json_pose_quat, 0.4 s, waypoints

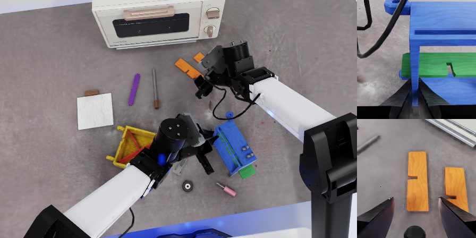R 554 -114 37, 54 45 -71, 65 -76 0, 52. L 343 -113 73, 29 -83 -48, -94 -33 1, 6. Camera 153 10 764, 34 -4 -94, -14 -99 0
{"right": {"position": [0.554, -0.114, 0.037], "rotation": [0.131, -0.868, -0.318, -0.357], "gripper": 0.052}, "left": {"position": [0.343, -0.113, 0.073], "rotation": [0.296, 0.704, -0.496, 0.414], "gripper": 0.006}}

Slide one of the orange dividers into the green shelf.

{"right": {"position": [0.566, -0.107, 0.009], "rotation": [0.130, -0.868, -0.318, -0.358]}, "left": {"rotation": [0.296, 0.703, -0.496, 0.415], "gripper": 0.000}}
